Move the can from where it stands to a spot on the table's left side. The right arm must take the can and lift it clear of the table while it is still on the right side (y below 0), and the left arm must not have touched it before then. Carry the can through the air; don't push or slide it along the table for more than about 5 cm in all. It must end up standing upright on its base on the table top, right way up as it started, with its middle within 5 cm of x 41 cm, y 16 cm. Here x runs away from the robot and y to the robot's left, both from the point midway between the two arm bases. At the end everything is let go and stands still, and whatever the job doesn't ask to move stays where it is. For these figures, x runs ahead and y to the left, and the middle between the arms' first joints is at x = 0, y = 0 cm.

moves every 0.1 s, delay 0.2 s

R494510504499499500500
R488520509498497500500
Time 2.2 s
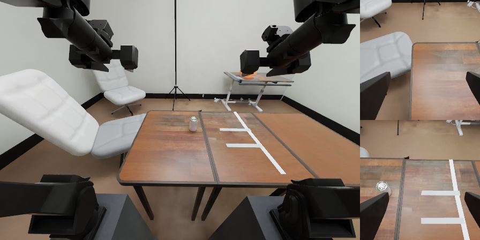C536 R570528353496565576600500505087 L448524355501563577600504496087

R477539517497495500500
R470549522496494500500
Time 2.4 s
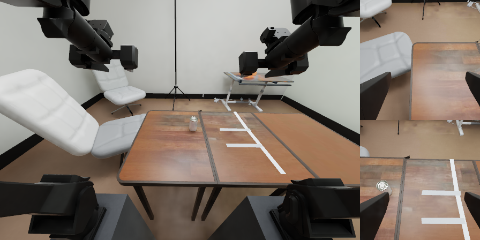C536 R568530354495565575600500507087 L448524355501563577600504496086

R465555524495493499500
R466555524495493499500
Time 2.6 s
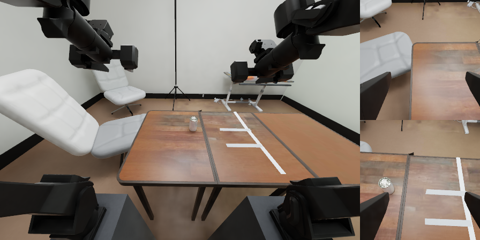C536 R565536356493566574600500510087 L448524355501563577600504496086

R467555524496493499500
R466554524496492500500
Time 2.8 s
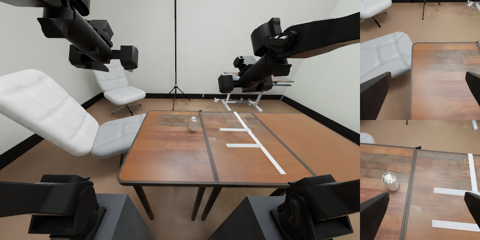C536 R556550362489570571599500516087 L448524355501563577600504496086

R466554524496492500500
R466555524496492500500
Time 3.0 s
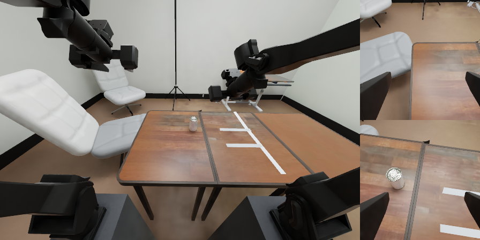C536 R549561366486572568598500521087 L448524355501563577600504496086

R466555524495493499500
R466554525495493499500
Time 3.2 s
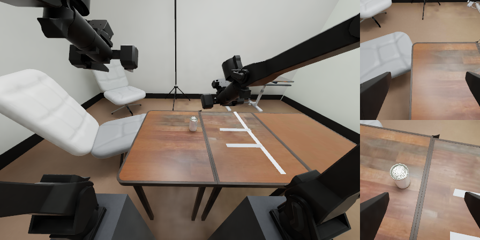C536 R543572371482574565597500526087 L448524355501563577600504496086

R471546521497494500500
R476539517497495500500
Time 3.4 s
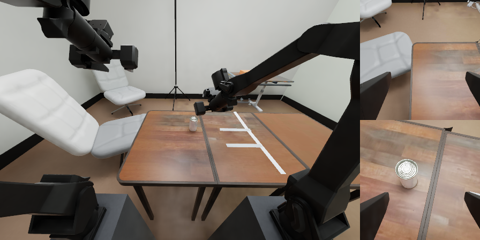C536 R536584375480576561595501530087 L448524355501563577600504496086

R483526512498496500500
R488518509499497500500
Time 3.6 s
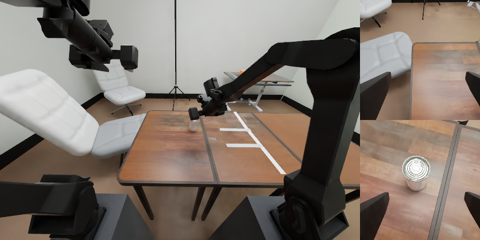C536 R531593379477578558594502534087 L448524355501563577600504496086

R494508505
R498503502
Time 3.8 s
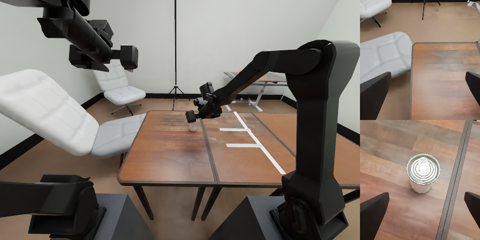C536 R528598381476579557593502537087 L448524355501563577600504496086

hold
hold
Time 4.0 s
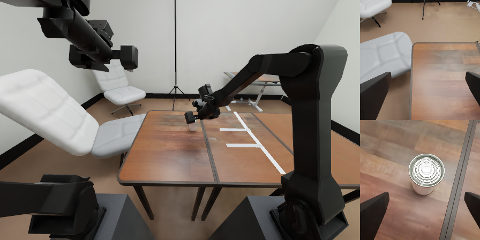C536 R527600382475579556593502537087 L448524355501563577600504496086

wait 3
R497508506
R494517512
R492524518
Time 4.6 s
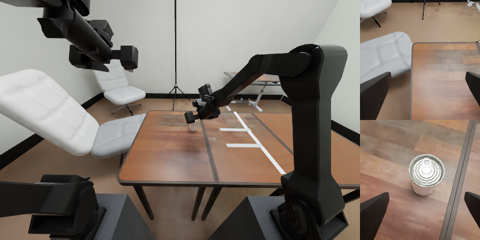C536 R527600382475579557593502537087 L448524355501563577600504496086

R491527521
R493525518
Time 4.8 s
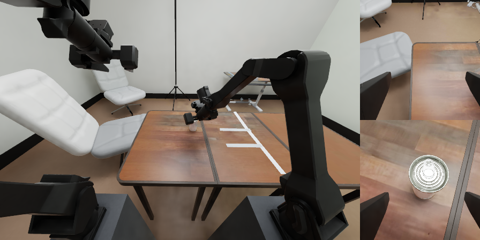C536 R526603384475579556593502538087 L448524355501563577600504496086

R494519514
R496512510500500500492
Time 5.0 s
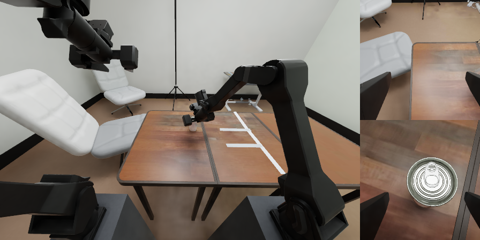C536 R524610389475579556593502538087 L448524355501563577600504496086

R497508507500499500492
R498505503500500500460
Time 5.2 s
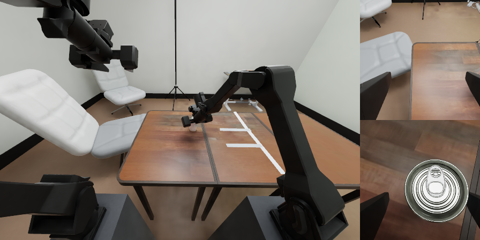C536 R523613391475579556593502538083 L448524355501563577600504496086

R499503502500500500460
R500501501500500500469
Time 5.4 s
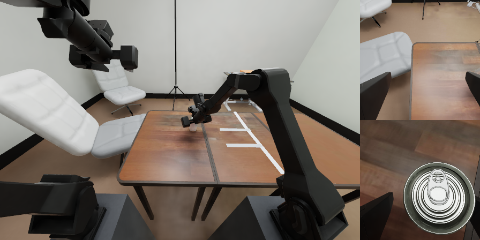C536 R522615392475579556592502538072 L448524355501563577600504496086

R500500500500500500487
R501500500500500500489
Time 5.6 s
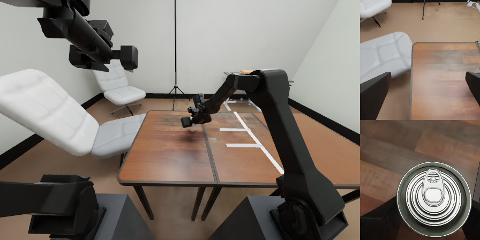C536 R522615392475579556592502538048 L448524355501563577600504496086

R501500500500500500489
R500500500500500500489
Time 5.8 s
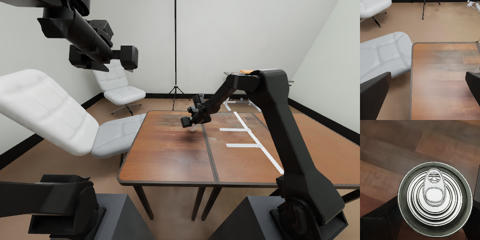C536 R522615393475579556592502538048 L448524355501563577600504496086

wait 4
R500492500
R500485500
R500477500
R499471501
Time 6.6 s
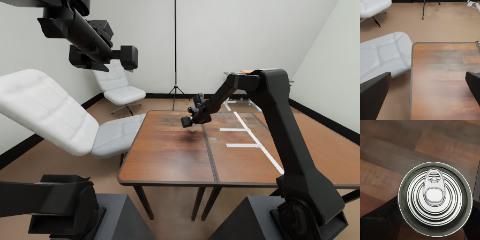C536 R522614392475579556592502538048 L448524355501563577600504496086

R499474501
R499480502
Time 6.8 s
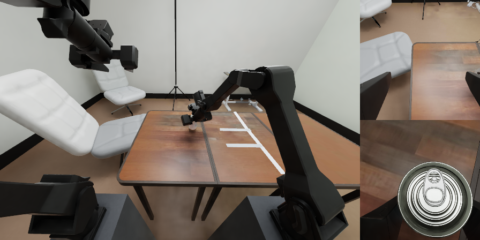C536 R522610392475579556592502538048 L448524355501563577600504496086

R500489502
R499495501
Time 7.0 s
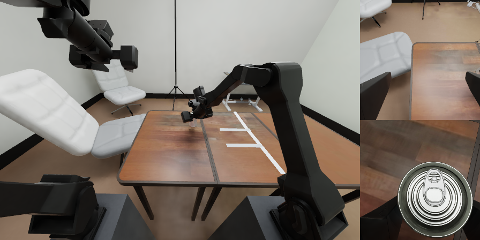C536 R522605392475579556592502538048 L448524355501563577600504496086

R499498501
hold
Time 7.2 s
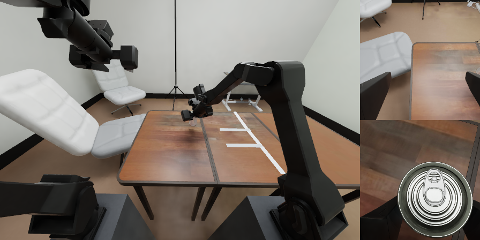C536 R522604392475579556592502538048 L448524355501563577600504496086

R499498501
R499498501
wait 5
R491498496500498500490
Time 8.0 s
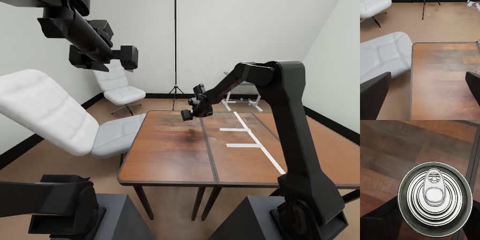C536 R522603393475579556592502538048 L448524355501563577600504496086

R482495492500497500490
R468493485500494500490
R461492482500492500490
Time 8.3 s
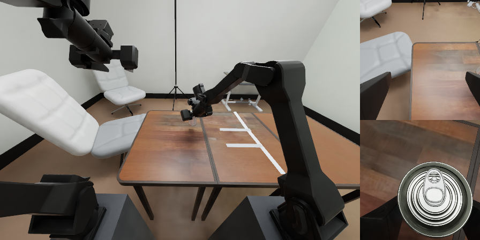C536 R521603393475579556592502539048 L448524355501563577600504496086

R452492478500490500490
R446492475500489500490
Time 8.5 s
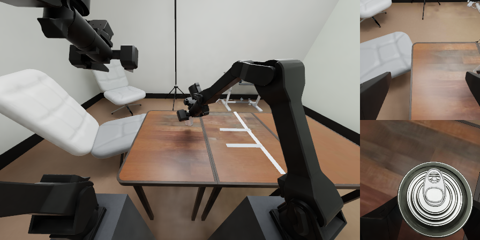C536 R513601389472579554590502544048 L448524355501563577600504496086

R443494473500488500490
R443496473500488500490
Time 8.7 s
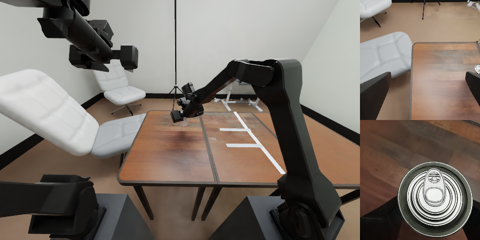C536 R503600384468579552586502551048 L448524355501563577600504496086

R444502474499489500490
R444506474499489500490
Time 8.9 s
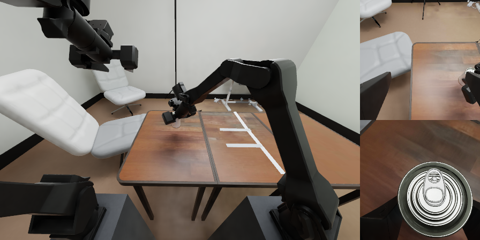C536 R491598379463579549581502558048 L448524355501563577600504496086

R452516478500490500490
R462524482500491500490
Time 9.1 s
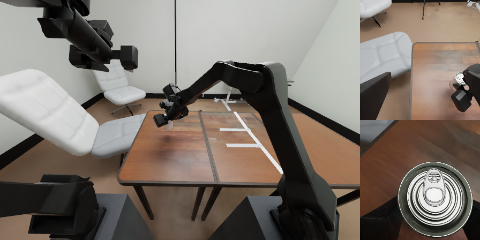C536 R483598375460579547578502563048 L448524355501563577600504496086

R478529489500494500490
R489529495500496500490
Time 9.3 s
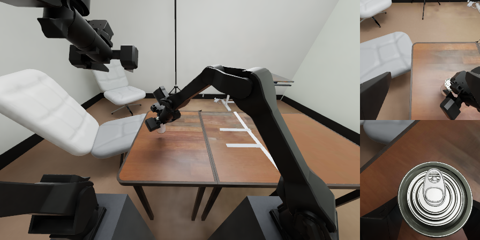C536 R471602369456579543572502569048 L448524355501563577600504496086

R497524499
R500519499
